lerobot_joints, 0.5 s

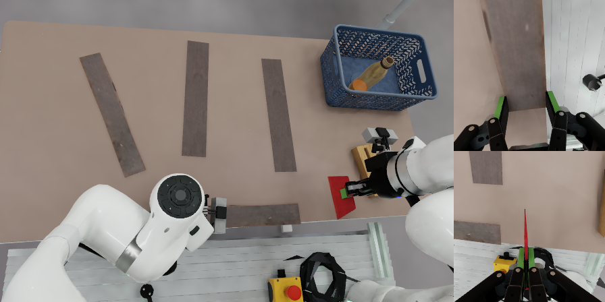R joints 17 -43 5 -162 14 123 12, 288 -258 117, 0 15 -99, 8 -99 -15, 4. L joints -28 -23 -18 -165 -9 143 56, 249 172 9, 0 0 -100, -100 -1 0, 57. Camera 146 208 857, 31 -21 -93, -5 -98 20
{"right_j1.pos": 17.4, "right_j2.pos": -42.8, "right_j3.pos": 5.3, "right_j4.pos": -162.1, "right_j5.pos": 14.5, "right_j6.pos": 122.6, "right_j7.pos": 12.1, "right_grip.pos": 5, "left_j1.pos": -28.1, "left_j2.pos": -23.3, "left_j3.pos": -18.4, "left_j4.pos": -164.5, "left_j5.pos": -9.1, "left_j6.pos": 142.7, "left_j7.pos": 55.7, "left_grip.pos": 65}

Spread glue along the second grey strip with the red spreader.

{"right_j1.pos": 7.4, "right_j2.pos": -33.0, "right_j3.pos": -3.8, "right_j4.pos": -153.1, "right_j5.pos": -0.3, "right_j6.pos": 120.5, "right_j7.pos": -3.3, "right_grip.pos": 0, "left_j1.pos": -26.9, "left_j2.pos": -34.3, "left_j3.pos": -15.5, "left_j4.pos": -161.2, "left_j5.pos": -9.2, "left_j6.pos": 128.4, "left_j7.pos": 52.1, "left_grip.pos": 19}
